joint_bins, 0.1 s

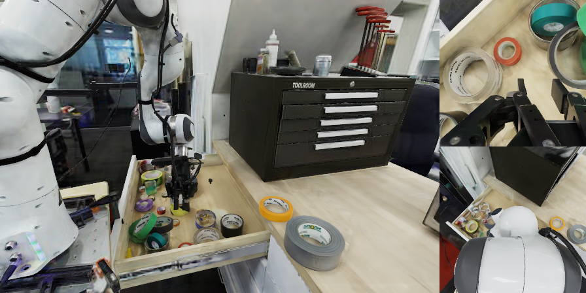R joints 11 37 13 -131 -42 132 26, 360 102 -43, -23 -49 -84, -60 75 -28, 30. Camera 177 -537 448, 44 82 -36, 88 -47 2

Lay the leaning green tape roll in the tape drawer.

131 121 128 114 131 147 155 91
